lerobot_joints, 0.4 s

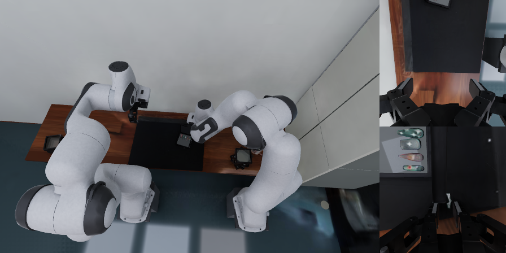R joints 35 20 2 -141 -2 160 -86, 380 -27 24, -1 -1 -100, 98 -19 -1, 22. L joints 0 -41 -1 -154 1 113 44, 330 309 311, 1 2 -100, -100 0 -1, 85. Camera -178 17 1156, 47 3 -88, 7 -100 1
{"right_j1.pos": 34.6, "right_j2.pos": 20.1, "right_j3.pos": 1.7, "right_j4.pos": -140.7, "right_j5.pos": -1.9, "right_j6.pos": 159.6, "right_j7.pos": -86.3, "right_grip.pos": 26, "left_j1.pos": -0.2, "left_j2.pos": -41.2, "left_j3.pos": -0.6, "left_j4.pos": -154.2, "left_j5.pos": 0.8, "left_j6.pos": 113.3, "left_j7.pos": 44.1, "left_grip.pos": 100}

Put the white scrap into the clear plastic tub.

{"right_j1.pos": 34.3, "right_j2.pos": 22.4, "right_j3.pos": 1.7, "right_j4.pos": -139.8, "right_j5.pos": -2.3, "right_j6.pos": 162.2, "right_j7.pos": -87.1, "right_grip.pos": 0, "left_j1.pos": -0.2, "left_j2.pos": -41.2, "left_j3.pos": -0.6, "left_j4.pos": -154.2, "left_j5.pos": 0.8, "left_j6.pos": 113.3, "left_j7.pos": 44.1, "left_grip.pos": 100}
